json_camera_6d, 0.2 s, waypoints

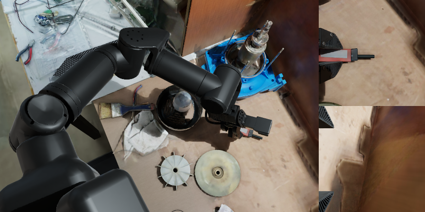R 426 404 804, 61 -37 70, 66 73 -18, 108. L 293 86 1062, 43 29 86, -34 93 -15, 26. Camera 1064, 0 -26 -97
{"right": {"position": [0.426, 0.404, 0.804], "rotation": [0.446, -0.571, -0.690, 0.657, 0.732, -0.182], "gripper": 0.108}, "left": {"position": [0.293, 0.086, 1.062], "rotation": [0.839, 0.224, -0.495, -0.335, 0.930, -0.148], "gripper": 0.026}}

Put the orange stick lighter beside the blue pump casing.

{"right": {"position": [0.426, 0.404, 0.804], "rotation": [0.446, -0.571, -0.690, 0.657, 0.732, -0.182], "gripper": 0.108}, "left": {"position": [0.293, 0.089, 1.069], "rotation": [0.840, 0.224, -0.495, -0.335, 0.930, -0.148], "gripper": 0.045}}
